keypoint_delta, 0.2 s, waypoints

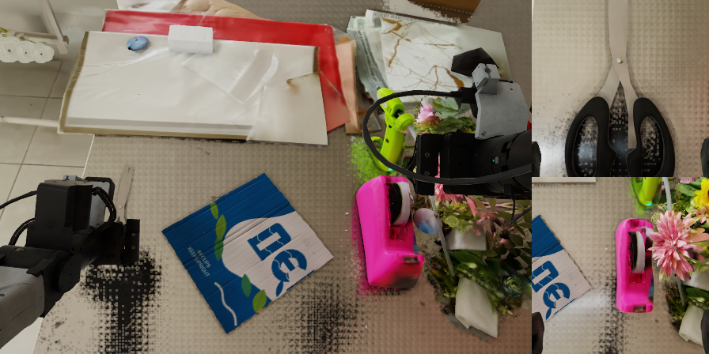R 273 399 273, -1 88 48, 100 1 1, 98. L -217 654 283, 0 82 57, 100 -1 1, 98. Camera 714, 8 84 53, 100 -9 0

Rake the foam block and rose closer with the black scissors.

R500500500 L503515489500503499491500496
